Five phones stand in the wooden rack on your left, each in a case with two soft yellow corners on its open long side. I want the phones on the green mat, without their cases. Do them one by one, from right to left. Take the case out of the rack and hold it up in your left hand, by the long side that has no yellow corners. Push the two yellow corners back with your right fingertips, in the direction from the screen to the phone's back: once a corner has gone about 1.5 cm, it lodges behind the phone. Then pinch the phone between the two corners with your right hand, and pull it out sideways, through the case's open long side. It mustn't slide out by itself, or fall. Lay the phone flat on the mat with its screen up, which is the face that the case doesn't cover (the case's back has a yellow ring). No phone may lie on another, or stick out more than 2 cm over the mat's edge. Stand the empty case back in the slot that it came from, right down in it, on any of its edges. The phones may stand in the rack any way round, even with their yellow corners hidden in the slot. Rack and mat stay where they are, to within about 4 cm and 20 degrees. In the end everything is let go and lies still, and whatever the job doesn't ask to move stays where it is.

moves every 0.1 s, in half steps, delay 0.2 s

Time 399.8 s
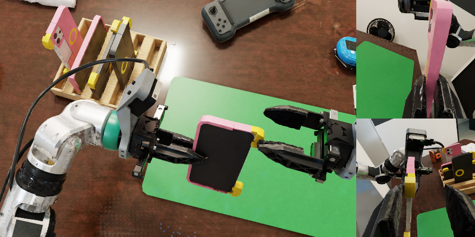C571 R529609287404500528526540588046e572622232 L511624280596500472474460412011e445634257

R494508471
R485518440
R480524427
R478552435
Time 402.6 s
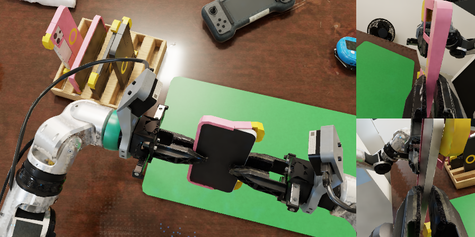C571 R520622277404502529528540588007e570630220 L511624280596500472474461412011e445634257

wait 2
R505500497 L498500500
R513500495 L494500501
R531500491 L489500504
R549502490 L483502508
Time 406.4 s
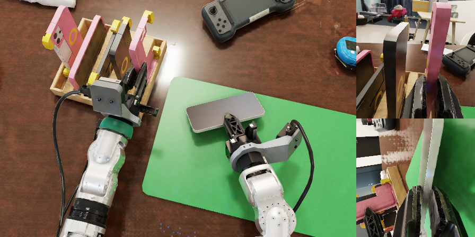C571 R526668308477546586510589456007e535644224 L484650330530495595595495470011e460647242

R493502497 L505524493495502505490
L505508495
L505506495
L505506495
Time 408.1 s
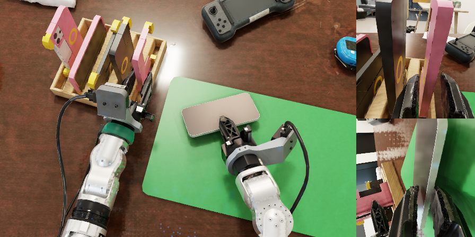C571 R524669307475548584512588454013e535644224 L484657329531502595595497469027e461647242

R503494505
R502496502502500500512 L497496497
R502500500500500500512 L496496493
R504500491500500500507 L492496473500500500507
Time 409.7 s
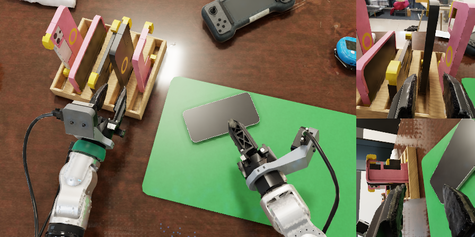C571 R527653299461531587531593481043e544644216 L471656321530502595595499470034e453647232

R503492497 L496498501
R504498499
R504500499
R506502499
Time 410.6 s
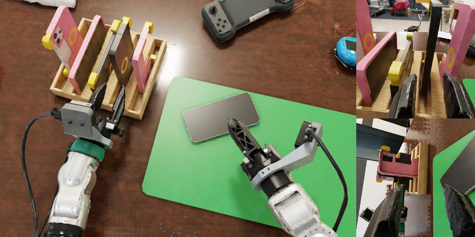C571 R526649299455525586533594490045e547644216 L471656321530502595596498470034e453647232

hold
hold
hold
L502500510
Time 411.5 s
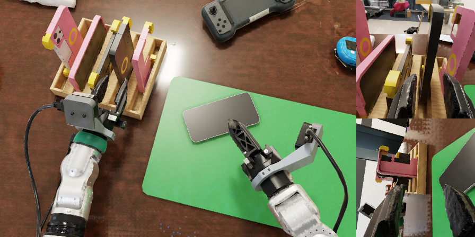C571 R526649299455525586533594490045e547644216 L472655326530501595595497470034e454646237

L510510527499502504495
L507506513
L505502503500502502474
L505498503502500502474
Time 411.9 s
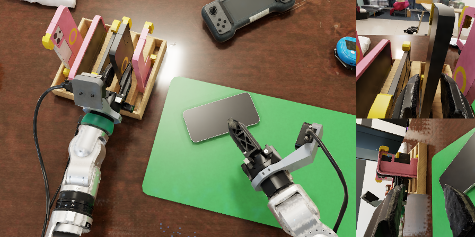C571 R526649299455525586533594490045e547644216 L474656333530502595595497470027e457645245

L505496503502500502487
L505496503502500502490
L507496503502502502490
L507496503500502500490
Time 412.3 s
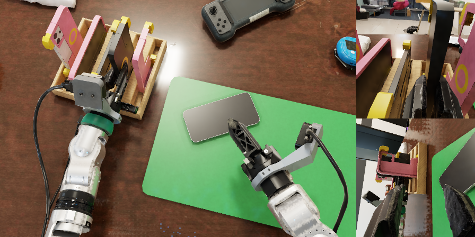C571 R526649299455525586533594490045e547644216 L474657333530502595595498470011e457645245

L504496501
L504494501
L502476500
L502458500
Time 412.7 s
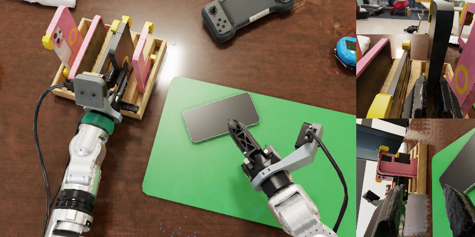C571 R526649299455525586533594490045e547644216 L474657334530503595595498470011e457645246

L502418502512500497490
L501390506521500491490
L501360506538500486490
L495344505552498483490
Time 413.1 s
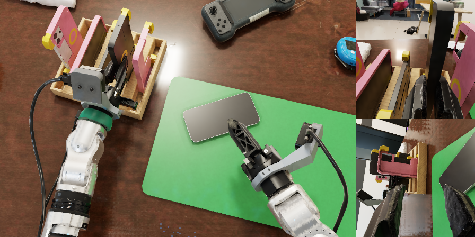C571 R526649299455525586533594490045e547644216 L475649334531500595595499469011e456645245

R500498500 L507344496553508480490
R502498500502498500500 L523354485547518482490
R505484493511490496500 L558408473518540490490
R506472489519480492500 L581450468496556499490
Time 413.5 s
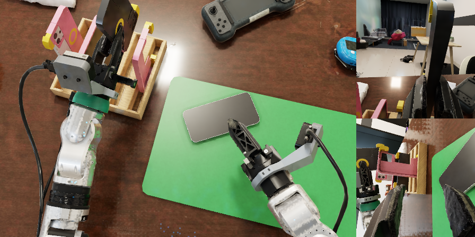C571 R526649299455525586533594490045e548643216 L477624335533473591594499466011e456644248

R510454479532470485500 L595482457480566504490
R510438471541462481500 L597492448477568505490
R514434462546456478500 L587496436475566505490
R516434460548456477500 L579500428475566505490
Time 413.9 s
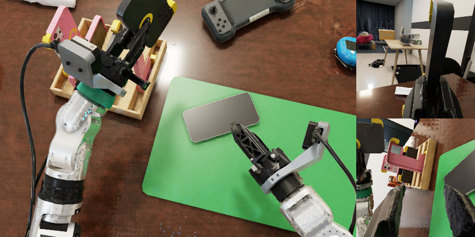C571 R527644296445517582539592507045e554641216 L491616329560474576578497438011e453641252

R519438457548456477500 L568512418475566505490
R523440454548456477500 L563520413475566505490
R526444451548456475500 L550522408475566505490
R530448451548458477500 L541520403475566505490
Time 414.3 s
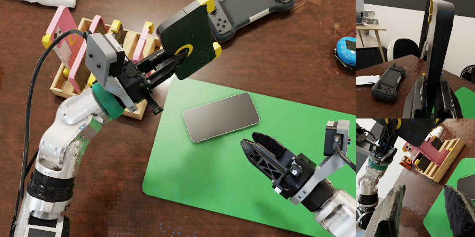C571 R529632288425504566543579544045e565635215 L505618316586488549548489413011e449638254

R535452452550460477500 L527516398475566505490
R537456451550462477500 L518512394474564503490
R535464462541470481500 L504508395474564503490
R531472471534478485500 L494502397474562503490
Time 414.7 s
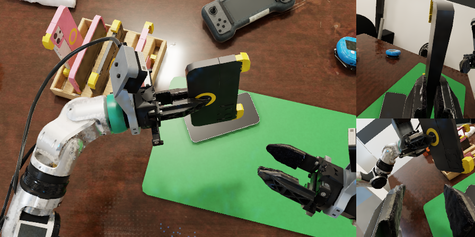C571 R533624278409499541534557575045e572628215 L512623299599498513512476404011e446635256

R524482487520490490500 L488498417478552503490
R518490498511500494500 L486496435482540502490
R514494507505504497500 L491492465489522498490
R514494507503504497500 L493490487495508497490
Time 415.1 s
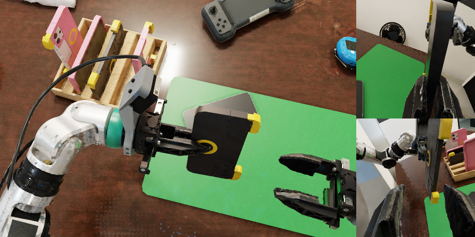C571 R535620272404499527525541588045e575624215 L512625282597502478480463409011e443632257

R512496508503504497500 L496488499
R512496508502504498500 L494486501
R509496506 L495488503
R507498503 L495488503
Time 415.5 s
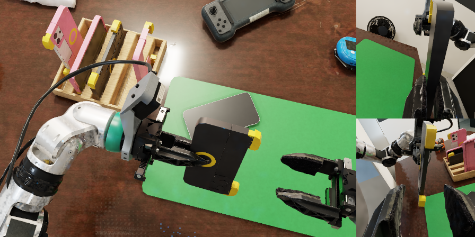C571 R536620273404500528525540588045e575624215 L511625279596502471474461412011e443632257

L495490505
L497494505
L498496502
hold
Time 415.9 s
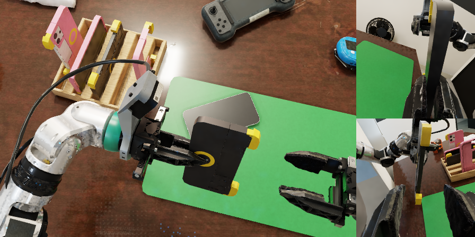C571 R537619273404500529526540588045e575624215 L511624279596500471474461412011e443632257

hold
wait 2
R491490506
R482482512
R460460523
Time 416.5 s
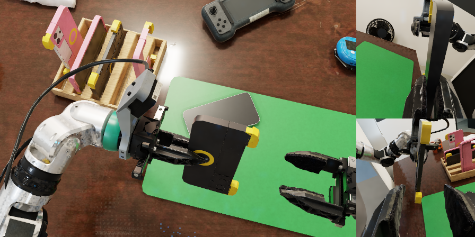C571 R537619273404500529527540588045e575624216 L511624279596500471474460412011e442632257

R443444531498498500500
R437442522
R443450510494498501500
R455464483494498501500
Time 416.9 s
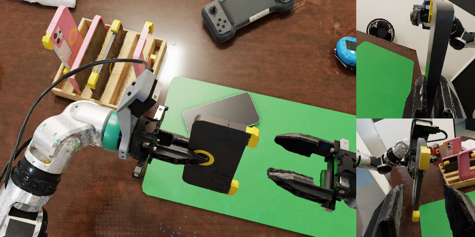C571 R531612278405501530528538588045e575622221 L511624279596500471474461412011e442632257

R465472462
R476478456
R479480459
R493498485
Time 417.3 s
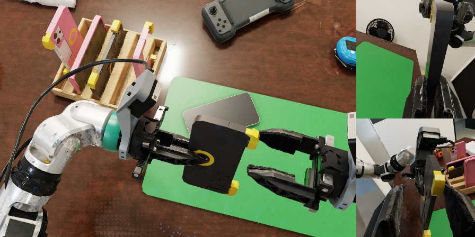C571 R524606276405502531529540587045e575622224 L511624279596500471473461412011e442632257

R504516509
R514548528
R515572534
R506592509
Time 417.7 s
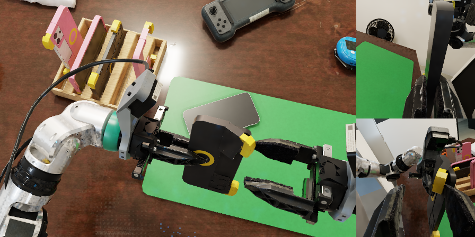C571 R523606274404501529527539588045e575623222 L511624279596500471474461412011e442632257

R494602483
R486602464
R481596461
R479570458
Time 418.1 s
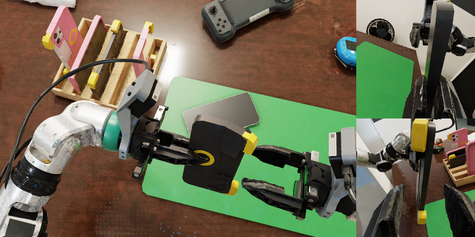C571 R525622275405501530528542586045e571628217 L511624279596500471474461412011e442632257

R476548456
R474512454
R472488453
R476480462
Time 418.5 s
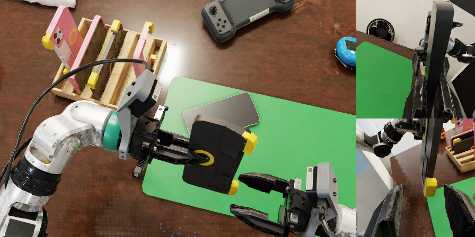C571 R522635267405502530529541587045e568632208 L511624279596500471474461412011e442632257

R481478469501496504500
R494484501
R508490529
R511486553
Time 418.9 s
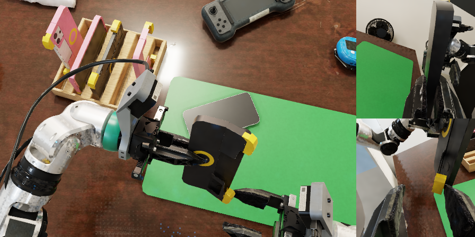C571 R520633262405503530529539587045e568631204 L511624279596500471473460412011e442632257

R511480559497498505500
R497464552495498505487
R484452540493498506487
R475460526495498503491
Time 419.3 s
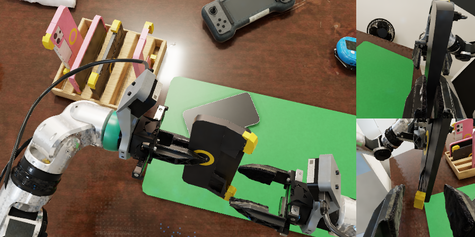C571 R522629272405503530528537588042e569631213 L511624279596500472474460412011e442632257

R475472516495498503500
R481486506497498503468
R485492499497498503469
R489496496498498502484
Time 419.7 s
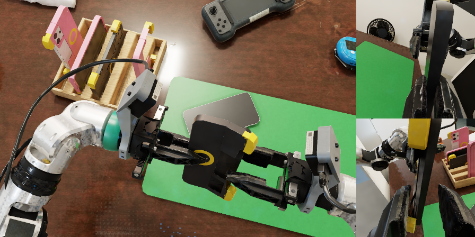C571 R520623278405502530529539588024e570630220 L511624279596500472474461412011e442632257

R492498500500498502493
R494498499500498502493
R494498499500498502493
R494498499
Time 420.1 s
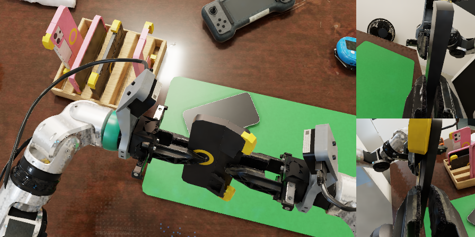C571 R519622277404502529528540587008e570630221 L510624280596500472474461412011e442631257

R494498499
R496498499
R496498499
R496498499
R496498499
R503498497 L500500498
R511498494 L496500499
R528498490 L490500502
R546500486 L483502506
R558500485 L478502511
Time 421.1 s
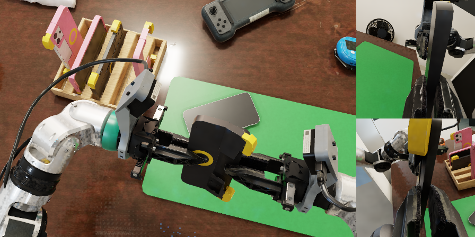C571 R519622277404501528527540588007e570629220 L510624279596500471473461412011e442631257

R562498485 L474502512
R568502483503502497493 L474502524502490500490
R569506479507502492493 L475504538504484499490
R531524483523502475493 L490504570510462498490
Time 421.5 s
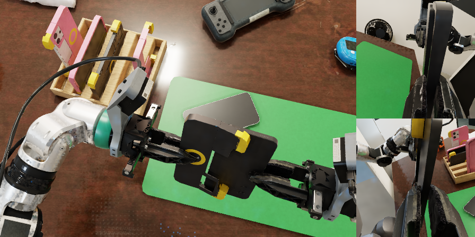C571 R529623274404502529527541587007e573627216 L507623280595499470472461412011e441631257

R494544493538502457493 L506502593516446499490
R470560502547504443493 L506494605522436495490
R462566506550504436493 L502492612523432495490
R463566508549504434493 L487486613523430495490
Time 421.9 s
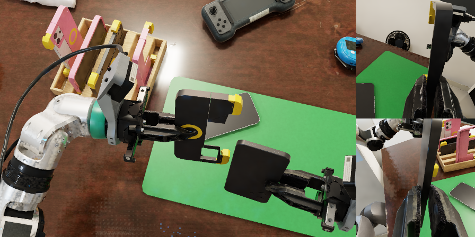C571 R533629272407514533535524590007e573626212 L507622291599496491490469406011e442632256

R465562509551504434493 L479484611523430495490
R468558513551504434493 L465480606523430495490
R470556515551504434493 L458478599523432495490
R473550516550504436493 L444482592523432495490
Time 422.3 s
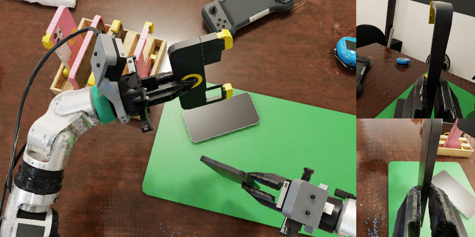C571 R527641274419539544540483590007e572628209 L506618309595490529527482406011e446635256

R473548516550504436493 L438488585523432495490
R475544516549504434493 L428496577523430495490
R477538517549504434493 L424504567523430495490
R481536516550506436493 L416508555524430497490
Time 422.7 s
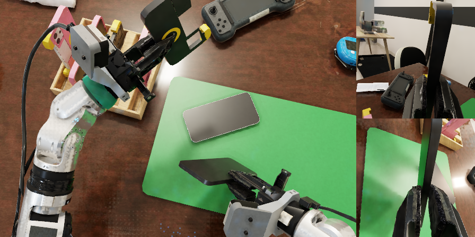C571 R522650277438552559528445578007e570630209 L497614325575478562562491422011e451638255

R484538514548506437493 L411508544524432497490
R491550508545506441493 L420536529513440503490
R497562505543506444493 L432564519500448508490
R500556500530502461493 L463594508481470516490
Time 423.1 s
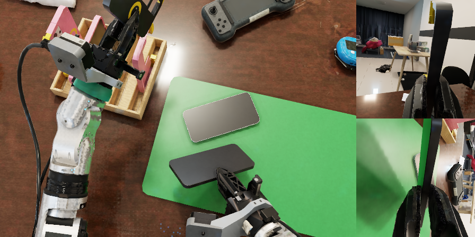C571 R518658280460552575505419559007e565634211 L482615335543465583588495453011e456642252

R497546497518498478493 L490608502467488519490
R499524496508498490517 L508616498459498521490
R495512497503498497517 L516622499456502522490
R494506493500498498513 L514610497463502518490
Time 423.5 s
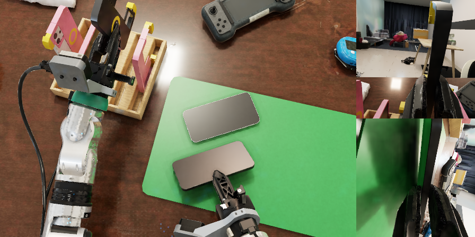C571 R519667280473547584488412545009e561637210 L475630336528477593595496470011e457644248

R496502491 L512600497469502517490
R498500482 L507582496482502512490
R500500473 L507570496491502508490
R502498469 L505554497497502507490
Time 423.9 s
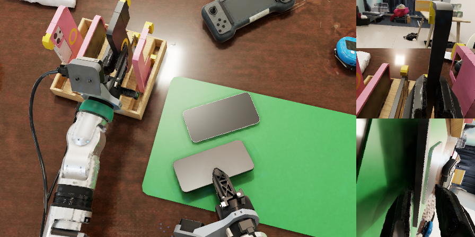C571 R519669280473547584487412545024e561638209 L475647336529499596596497471011e457644247

R502496469 L507550496497504507490
R500496473 L507536496499504506490
R499498478e498496474 L505522497501504504490
R497500484e496498480 L509516496499504504490
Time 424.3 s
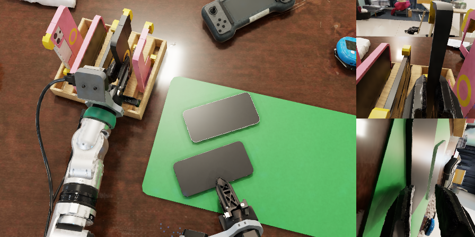C571 R520669276473547584487412545024e562636206 L475656336529501596596497471011e458644248

R496498491 L509512496497504505490
R493496495 L509512496497504505490
R492498493 L509512496497504505490
R494498493 L509512496497504505490
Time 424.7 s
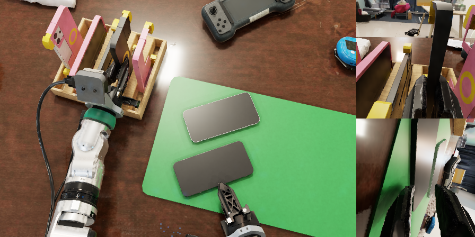C571 R521669274473546584487411545024e562636203 L474657336529500596596498471011e459644249

R494498493 L509512496495502505490
R495500495 L506510499497502505490
R495502495 L505510497
R497502497 L503510497
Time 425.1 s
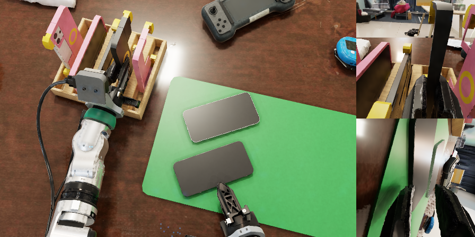C571 R521668274473546585487411544024e562636203 L475657336529500596596499471011e459644249

L503508497
L502508498
L502508498
R501494496 L502506498496500499515
R503488493 L502506498496500499515
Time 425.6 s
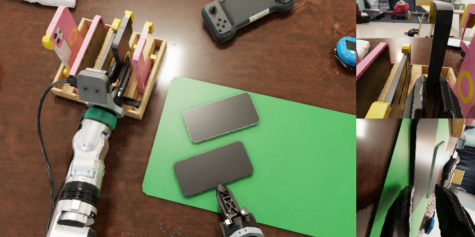C571 R520669273473546584487411544024e562636203 L475657336529500596596500471011e459644249

R504470489496500509500 L499504494498500500512
R504454489489498517500 L495480495508498498500
R502440491478498531512 L489478476508498498505
R497434495470496543512 L483478461506498499505
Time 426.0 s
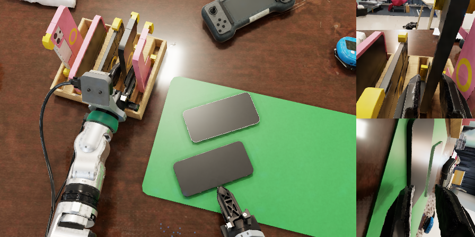C571 R521666272471547583488412546024e564634202 L476660335531505595595499469024e458644247

R495434497469496547515 L480478445506498499506
R495436497469494546510 L479476439507498496500
R496450499477496536507 L476474438507498496505
R496462499485498526500e504494499 L476474438507500496500
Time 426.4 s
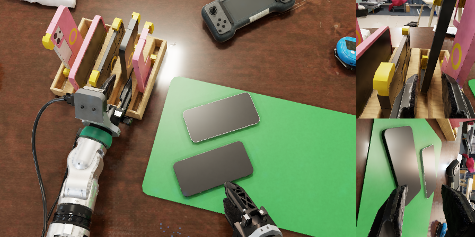C571 R521655270459553574506420560041e569629202 L473661326531506595595500469031e455646239

R498480500493500514500e497504495 L481476449507500496500
R503490503 L484476463507498496500
R503496503 L488476482507498496500
L491482494508498498500
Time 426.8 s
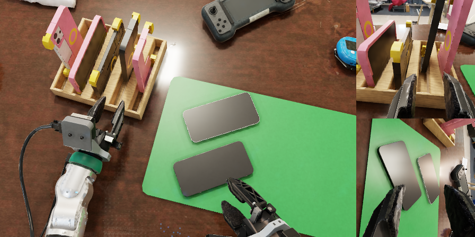C571 R521650270450553569516427567046e571627202 L470660315531505595595500469034e452646228

L490486500506496499500
L488490501504496499500
L488490501
L490490500
